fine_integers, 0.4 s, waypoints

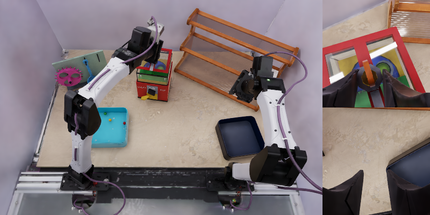R 326 -324 217, 56 -3 -83, -44 -86 -26, 37. L 513 20 250, 77 -39 -51, -46 -89 -1, 37. Camera -155 3 963, 48 -2 -88, 0 -100 2
32643,-32358,21678,-27819,7734,-8680,3687,51265,2030,25042,24744,-6091,14132,3670

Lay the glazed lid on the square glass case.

32645,-32334,21679,-27803,7755,-8755,3802,50465,1829,25642,24573,-5874,14380,0
